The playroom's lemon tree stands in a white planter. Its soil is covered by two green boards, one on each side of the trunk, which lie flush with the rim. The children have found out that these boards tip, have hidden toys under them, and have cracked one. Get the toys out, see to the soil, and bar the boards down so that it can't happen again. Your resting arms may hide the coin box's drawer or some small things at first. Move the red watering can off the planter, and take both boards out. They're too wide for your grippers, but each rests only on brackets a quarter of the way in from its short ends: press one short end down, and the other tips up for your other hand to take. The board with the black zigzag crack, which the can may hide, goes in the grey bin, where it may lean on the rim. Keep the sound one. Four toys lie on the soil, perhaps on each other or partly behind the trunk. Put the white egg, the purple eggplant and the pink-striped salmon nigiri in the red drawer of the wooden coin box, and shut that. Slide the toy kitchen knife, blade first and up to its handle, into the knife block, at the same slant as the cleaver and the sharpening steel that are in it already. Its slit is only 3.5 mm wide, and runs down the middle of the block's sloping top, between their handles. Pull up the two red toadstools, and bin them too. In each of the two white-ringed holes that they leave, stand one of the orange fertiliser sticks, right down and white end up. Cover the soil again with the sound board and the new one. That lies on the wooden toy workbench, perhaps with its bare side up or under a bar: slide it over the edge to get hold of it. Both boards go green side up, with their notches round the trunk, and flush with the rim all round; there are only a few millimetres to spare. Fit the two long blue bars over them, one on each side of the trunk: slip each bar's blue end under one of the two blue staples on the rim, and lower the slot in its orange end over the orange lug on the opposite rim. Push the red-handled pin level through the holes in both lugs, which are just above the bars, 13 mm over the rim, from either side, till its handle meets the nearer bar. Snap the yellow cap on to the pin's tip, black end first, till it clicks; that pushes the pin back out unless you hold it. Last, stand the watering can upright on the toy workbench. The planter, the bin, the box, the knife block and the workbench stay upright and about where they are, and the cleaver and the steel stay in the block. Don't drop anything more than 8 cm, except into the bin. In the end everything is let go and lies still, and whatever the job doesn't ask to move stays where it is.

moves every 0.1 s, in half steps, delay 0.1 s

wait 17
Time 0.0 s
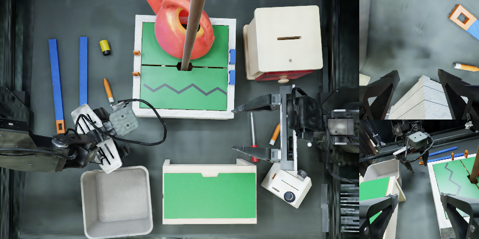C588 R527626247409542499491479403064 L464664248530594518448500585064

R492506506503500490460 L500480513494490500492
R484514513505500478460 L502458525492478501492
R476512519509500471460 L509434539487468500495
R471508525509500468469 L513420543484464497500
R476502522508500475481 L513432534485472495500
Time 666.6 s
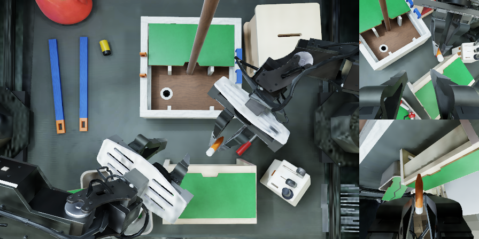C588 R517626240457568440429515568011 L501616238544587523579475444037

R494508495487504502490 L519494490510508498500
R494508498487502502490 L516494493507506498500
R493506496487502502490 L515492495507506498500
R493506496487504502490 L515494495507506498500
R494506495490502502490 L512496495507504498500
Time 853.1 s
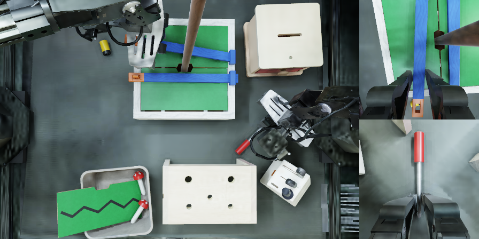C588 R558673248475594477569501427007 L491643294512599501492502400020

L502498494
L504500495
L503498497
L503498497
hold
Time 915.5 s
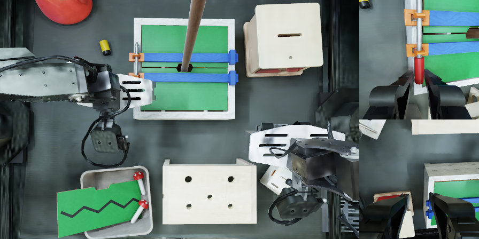C588 R544624248491598518600509497030 L478648267523597498597477500015

L503502515
L501504517
L501502517
L501502517
L501502517
L501502517
L501502517
L501504517
L501502514
L501502517
L500504516
L500504516
L500502506501498498521
L500500497501498498521
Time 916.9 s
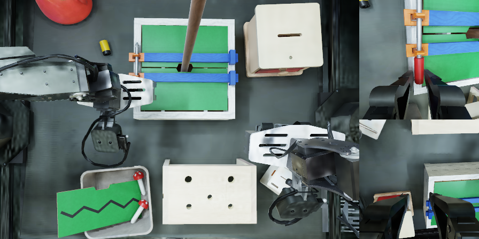C588 R544624248491598518600509497030 L478648267523597498597477501017

L500496497500498500517
L499496486
L495476485
L492458485
L484436491
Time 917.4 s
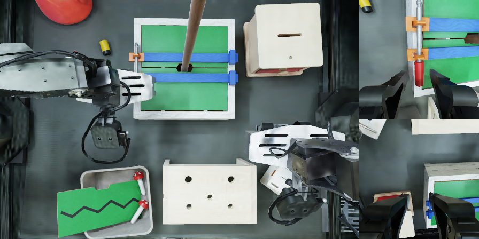C588 R544624248491598518600509497030 L477646269523597499597477502035

L477426496497498497500
L463448521493492499500
L456476539486486501500
L458492546486484501500
L455510546485482503500
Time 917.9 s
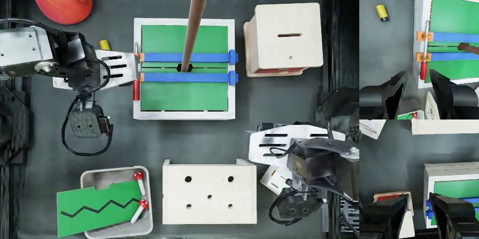C588 R544624248491598518600509497030 L471635276523597497597477509035

L455524540483484504500
L451532545482482506500
L454542542483484504500
L456552539482484503500
L459558539483484504500
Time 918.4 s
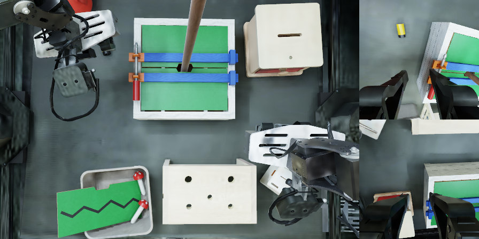C588 R544624248491598518600509497030 L461639290524597491595479525035

L462562536483484504500
L465560528483486504500
L471556522485490505500
L478546513486492504500
L487532500490496502500
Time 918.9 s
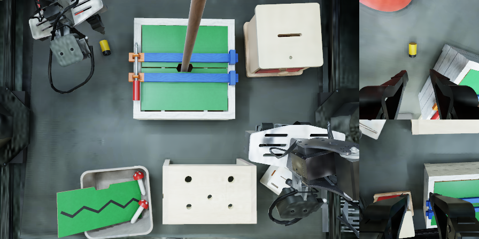C588 R544624248491598518600509497030 L453650301524596486591483537035

L488528495490496502500
L490528494490498502500
L488528495492498503500
L491524492493498502500
L493522489493498502500
